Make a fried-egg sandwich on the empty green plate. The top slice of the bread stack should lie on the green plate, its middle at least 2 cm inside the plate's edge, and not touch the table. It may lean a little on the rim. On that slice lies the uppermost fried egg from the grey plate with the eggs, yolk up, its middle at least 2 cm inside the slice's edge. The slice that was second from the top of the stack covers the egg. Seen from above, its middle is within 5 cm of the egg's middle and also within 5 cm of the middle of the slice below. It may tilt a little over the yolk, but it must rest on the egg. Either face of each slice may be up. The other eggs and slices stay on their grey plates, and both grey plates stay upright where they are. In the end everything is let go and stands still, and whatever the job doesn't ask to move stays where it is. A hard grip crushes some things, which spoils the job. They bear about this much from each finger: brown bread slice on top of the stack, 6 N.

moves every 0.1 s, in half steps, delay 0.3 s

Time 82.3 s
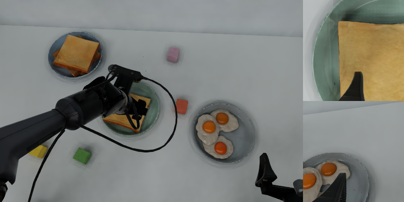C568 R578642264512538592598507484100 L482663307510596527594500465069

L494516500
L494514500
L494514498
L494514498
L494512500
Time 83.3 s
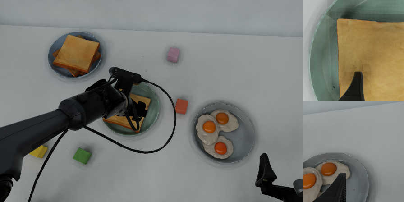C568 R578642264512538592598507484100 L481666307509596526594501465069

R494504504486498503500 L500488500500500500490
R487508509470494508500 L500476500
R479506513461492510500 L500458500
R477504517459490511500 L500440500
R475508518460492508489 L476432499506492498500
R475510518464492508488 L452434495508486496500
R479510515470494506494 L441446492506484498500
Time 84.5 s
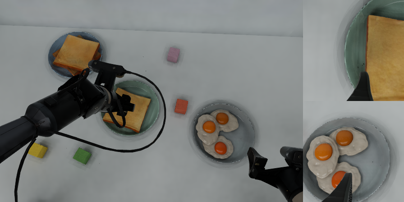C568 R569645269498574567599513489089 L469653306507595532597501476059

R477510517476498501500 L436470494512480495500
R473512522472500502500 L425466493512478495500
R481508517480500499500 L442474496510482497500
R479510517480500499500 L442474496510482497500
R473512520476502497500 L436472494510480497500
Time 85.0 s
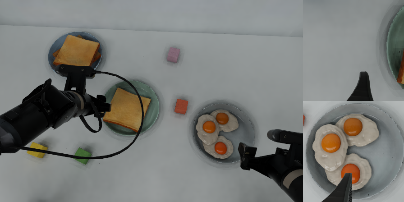C568 R565647271496583555599513488089 L456649304503593537600501491059

R470514526472502498500 L423468493512476495500
R479510519480502497500 L441474494510482497500
R475514522480502495500 L441474494510482497500
R466516526476506495500 L436474494510482497500
R462518530474508494500 L427472492512480497500
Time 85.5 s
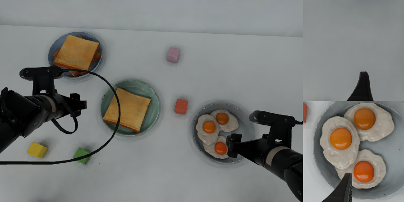C568 R559650276496592539598510486089 L440644302497590543600499508059

R471514524480506493500 L443476493510484497500
R477512519484506493500 L456478495508488498500
R479512517488506493500 L464480494508490496500
R481510517488506495500 L468482496508490496500
R485508517490506495500 L472484496506492498500
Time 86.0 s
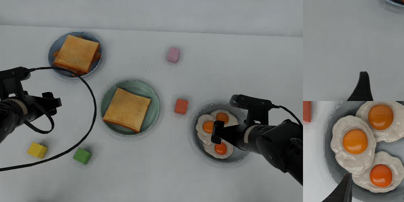C568 R551653281499597524598505481089 L427641301492588547598498521059

R489506513492504495500 L478486497506494498500
R491506509494504494500 L484486499504496498500
R492504506494504494500 L486488499504496498500
R495504508494502494500 L488488499504496498500
R495504508494502496500 L486486499506496498500
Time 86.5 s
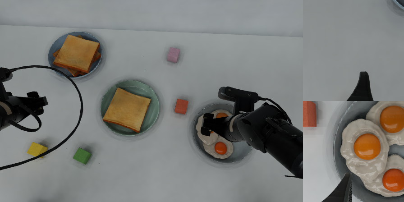C568 R547655284502598518597502477089 L420639300490587549596496528059

R496504508496502496500 L488486499506496498500
R498502504 L494488500
L500490500
L502492502
L504492502
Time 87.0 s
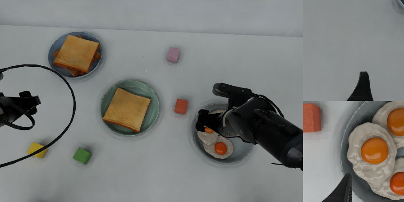C568 R545656286503599516597501475089 L417638299488586549595495531059

L504492502
L504492500
L502494500
hold
hold
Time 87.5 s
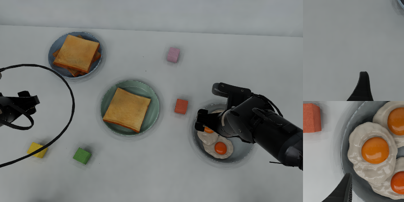C568 R545656286504599515597500475089 L417637299489586550595494531059

hold
hold
R500526508494500500500
R503550518488500503500
R503566522484500505500
R502570526484500507500
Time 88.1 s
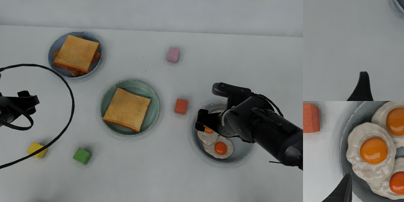C568 R545656286505599514597499475089 L417637299489586551595494531059

R499554520492500506500
R497538514498500506500
R496518508
R498510504
R508506500
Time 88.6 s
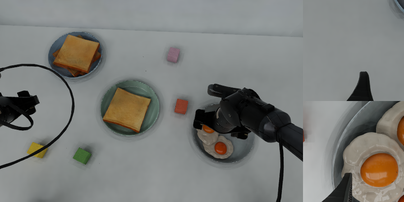C568 R546669289504600504597497476089 L417637299489586551595494531059

R516504495
R522504493
R522502493
R522500493
R522498493
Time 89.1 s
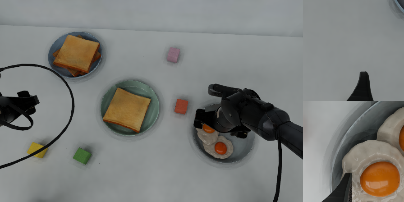C568 R548670290504600504597497476089 L417637299489585551595494531059

R516498495
R510498497
R494496500506502502500
R484494503508502500500
R482494503510502499500
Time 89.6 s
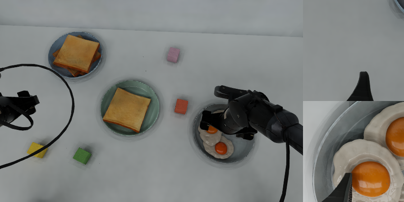C568 R551670289503600504597498476089 L417637299489585551595494531059

R482494505510500499500
R482492505512500499500
R484492505512500499500
R484492505512500499500
R484494505510500501500
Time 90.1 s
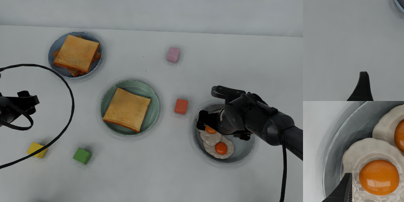C568 R548670289505600508597497476089 L417637299489585551595494531059

R488496503508502502500
R494496500
hold
hold
hold
